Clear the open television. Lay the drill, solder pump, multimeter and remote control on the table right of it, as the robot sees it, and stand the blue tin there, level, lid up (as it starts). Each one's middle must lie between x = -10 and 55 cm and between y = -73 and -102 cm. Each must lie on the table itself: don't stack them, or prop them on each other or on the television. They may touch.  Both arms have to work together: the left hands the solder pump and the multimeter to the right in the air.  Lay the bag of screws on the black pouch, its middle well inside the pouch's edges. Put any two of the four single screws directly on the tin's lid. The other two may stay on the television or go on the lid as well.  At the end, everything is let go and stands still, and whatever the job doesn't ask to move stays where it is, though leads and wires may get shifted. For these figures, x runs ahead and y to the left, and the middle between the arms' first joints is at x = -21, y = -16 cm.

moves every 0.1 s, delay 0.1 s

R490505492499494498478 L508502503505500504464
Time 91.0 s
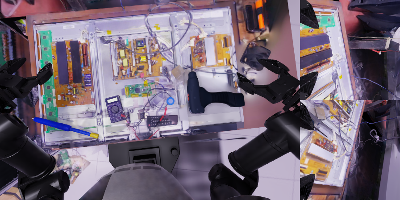C589 R590642287459559569586500551092e569634182 L400645291517560578598496481092e420636177

R479510483498489497478 L517504506509500507464
R469516474497484496482e513493467 L526505502512497504469
R463519470496482495492e518489462 L528500501514494502484e534500457
R460523463495480493500 L527497494515490498500e515494443
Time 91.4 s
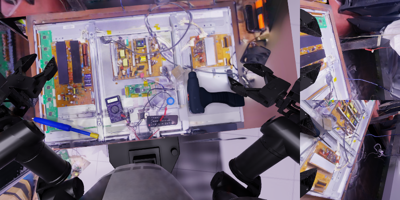C589 R581646280451563560576498565071e571633175 L406645294510548587599506485058e432637168

R454524461495478493500 L522495488515488497500
R453524460495478494500e515483465 L513497479512484492500
R452524460496479495500e520480465 L507498474509481486500e505482449
R453523458496480494500 L496504467505478484500
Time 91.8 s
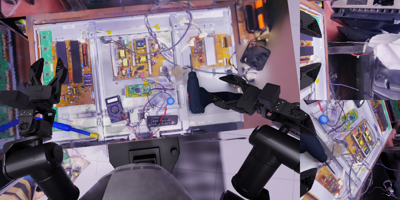C589 R563654266442570541553495584071e576628161 L412641290493528596600498508056e437633147

R452522457496480495500 L491509464502478483500
R452519459496480495500e522479481 L487517459498478482500e501481465
R452518459496481495500e528477486 L484520456495478483500e498481469
R451518457496481495500 L484526452493478484500
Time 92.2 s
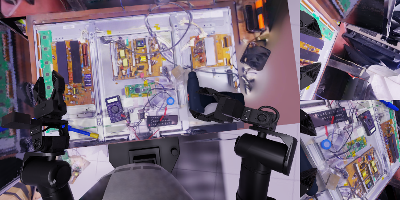C589 R544663251439577521528496596071e582621152 L406645275468531589588474541056e439626132

R451520457497482495500 L487529450492478483500
R455520462498484496500 L490534446489479483500e500481477
R459520465498485497500 L492533445488480484500e496482479
R467518472498488498500 L496533444487481485500
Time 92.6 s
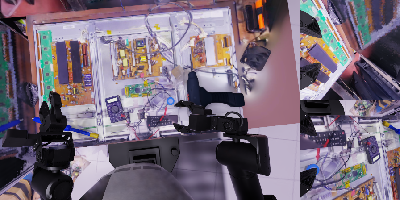C589 R526671235442582504505498600071e587617151 L400657254452552570562464570056e440619123

R472517478498490498500 L499533443487482485500
R485510489499495499500 L502529448488484487500e498485485
R494503496 L502525453489486489500e495488488
L505521462490490491500
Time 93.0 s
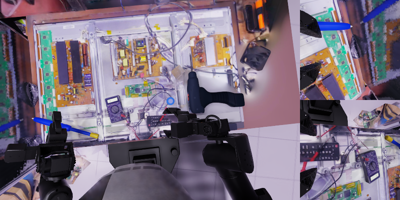C589 R517676228444583496494500600071e587617152 L399670232449573546535468588056e440613117

L505518465491491492500
L502509480495494495500e496495495
Re504498502 L500502493e492498497
Re504498502
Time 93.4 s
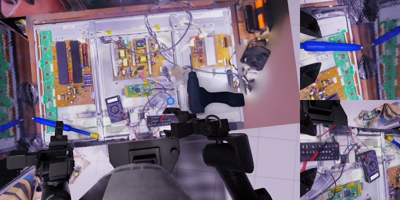C589 R517676228444583497494500600071e588617153 L400675221452581533522475594056e440610114

hold
hold
hold
R500504500 L500506500
R501509500500500502500 L500511500
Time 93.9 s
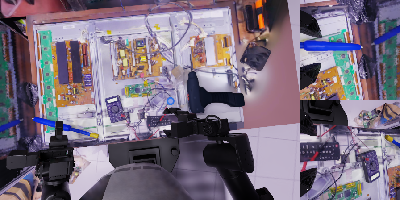C589 R517676228444583497494500600071e588617153 L400675221452581533522475594056e438610114

R501515499 L500516501e483503502
R503519500500500501500 L499518502e478504503
R501518499 L501520502
R502517499 L501518502
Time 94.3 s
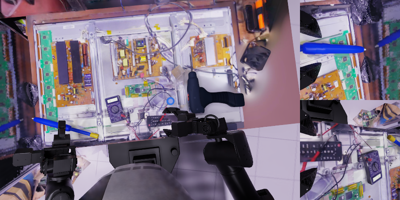C589 R518682228442581497494499600071e589616153 L400682221452581533522475594056e434611115

R500513499 L500514501e482503504
R500510500 L500510501e476502504
R499504501500500500460 L502505502500501500460
R499501501500501500460 L502502502500500500460
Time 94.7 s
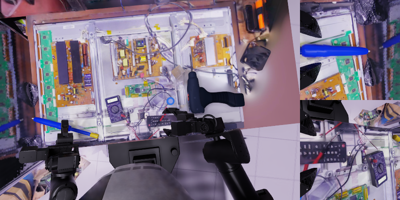C589 R518687228442581496494500600068e588617153 L400687221452581533522475594052e429612116

R499500501500501500460 L500500501500500500460
R500500501500500500460 L499500501500500500471
R500500501500500500460 L500500501500500500476
R500500501500500500460 L500500501500500500476
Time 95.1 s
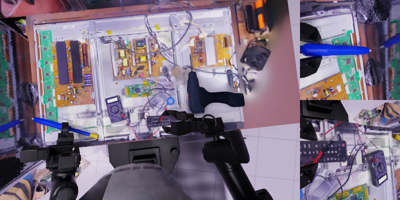C589 R518687228442581497494500600049e588617153 L400687221452581533522475594025e428612116

L500500501500500500476
R500493501 L502493501
R500486501 L504486501
R499480502 L506479502e481495499
R500479500 L506477502e477495500
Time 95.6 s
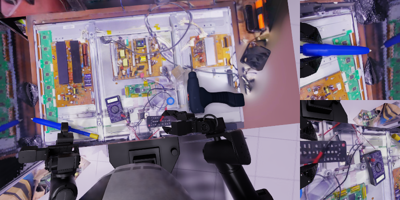C589 R518683228442581496494501600049e588617153 L401684221452582532521475595025e427612116

R500480500 L507479503
R501482501 L507481502
R501489501 L504489501
R501496501 L501495502e495499500
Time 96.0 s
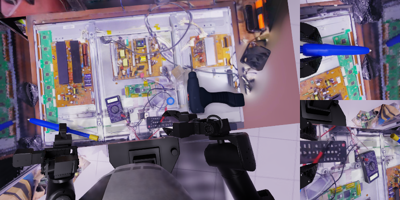C589 R517676228442581496494500600049e589616152 L403677221452581533522475594025e422611116

Le495499500
hold
hold
hold
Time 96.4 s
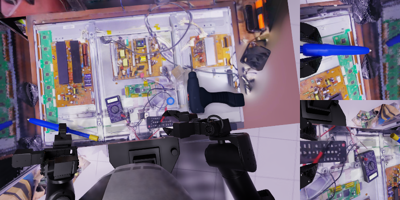C589 R518676228442581497494500600049e589616152 L403676221452581533522475594025e421611117

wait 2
R510492504500503500490 L508495512499505501490
R521484507500506500490 L515490524498509501490
R533481512500509499490 L522485539498514502490
R540482515499511499490 L526485546497518502490
R550487519500514498490 L531486554497522502490
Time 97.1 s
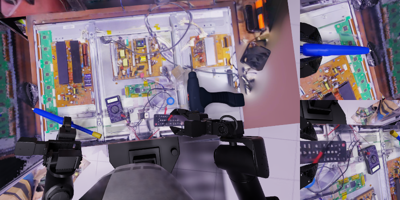C589 R527670231442582501503501600049e589614149 L411673231456582536536480591025e417618126

R557491522500516498490 L533487558497523503490e498533555
R561496521499517498490 L535490559498524504490e504531558
R563499523500518498490 L536493558498524503490
R563500523500518498490e505497501 L537494557498526503490
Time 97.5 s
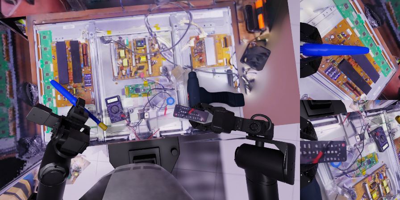C589 R550667239446583512524501597049e589612146 L425669253467583544566487574025e415629147

R563500523499518499490e509498506 L537494556499526502490e504514562
R564500523499517498490 L536492554500527503490e487505565
R563500523500518498490 L537493552500529504490
R562499524500518498490 L538492550501530505490
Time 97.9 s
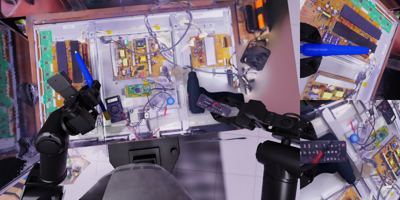C589 R575667247452585524548502588049e591612149 L442667274483583553590491542025e415634171

R563499524500517499490 L537491547501529505490
R562500524500517499490 L537491542501529505490
R562502523500517499490 L537491539502529505490
R560506523500517499490e514500522 L535492534503529506490e489474552
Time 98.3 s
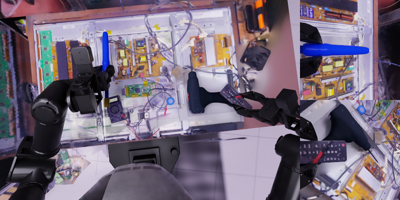C589 R600668256461586533568502574049e595613156 L458664291503582557600497500025e411629196

R560511523500517499490e513500524 L534493532504529507490e489470550
R557518521500516499490 L531494528504529508490
R556523521500516499490 L531494524504528508490
R550529519499514499490 L530494520504527509490
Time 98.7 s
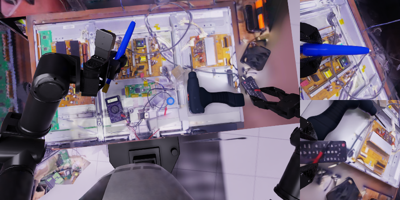C589 R624673264472587541583501556049e599614165 L473662303521580556591506459025e408618215

R545532518499513499490 L530494516504528509490e492458538
R535534514500510500490 L530495513505528510490e493455535
R527535511500508500490 L526496512506527512490
R516534507500505500490 L527498506505528512490
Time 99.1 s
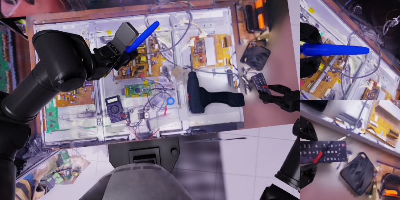C589 R642686270480588544591500541049e601615176 L487659309533580551566518428025e407602229

R507531505 L528497505506528512490
R502526502 L525498503506525512490
R500522502 L523499500505523512490
R499515502 L519500500504519511490
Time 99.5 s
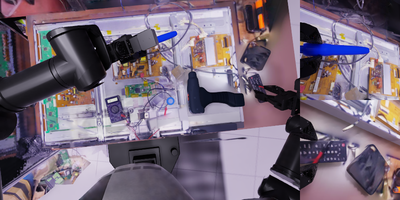C589 R645698271482588544592500539049e601616182 L498658310538582543531532411025e410588238

R499510502 L516499500504516509490
R500504502500501501516 L508500500502509505490
R499502501500501501516 L502500501501503502490
R499501501500500500514 L499500502
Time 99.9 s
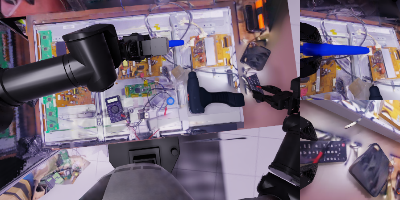C589 R645701271482588544592500538054e600617184 L503658309538584539511538408025e414581242

R499501501500500500506
hold
hold
hold
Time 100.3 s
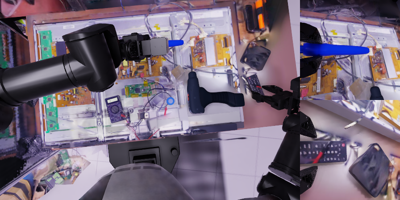C589 R645702271482588544592500538064e600617183 L503658310538584539511538408025e414581242

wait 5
R500489500
R500479500
R496469502501498500500
R492464502501497500500
R483460505502495500489
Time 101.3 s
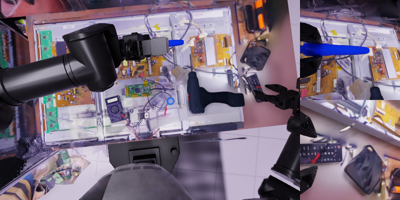C589 R643693272481588544592501539064e601616181 L503658310538584539511538408025e414581242

R475458507503493500489
R463460511504489500491
R455463512505487500500
R448468513505486500500
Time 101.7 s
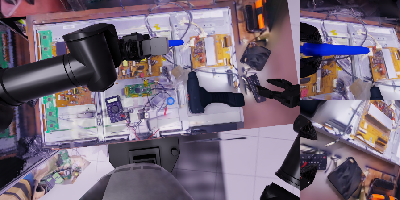C589 R632677276475586546587499549054e601615176 L503658310538584539511538408025e414581242

R446472513505485500500
R442478515505484501500
R441483515505484501500
R437490516506482501500
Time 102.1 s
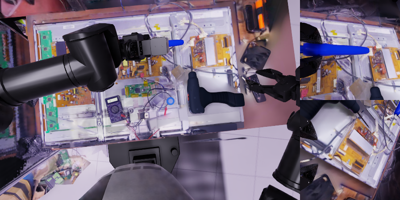C589 R610666282466582546575495566053e600616175 L503658310538584539511538408025e414581242

R436493518507481501500e491510510
R436495517506482501500e490510513
R436494518507482501500
R436491518507480501500
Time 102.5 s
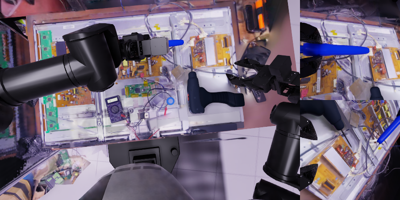C589 R585663289454578543556488582053e598619179 L503658310538584539511538408025e414581242

R437489518507480501500
R439484518507480500500
R440482518508480500500
R441478518508479500500
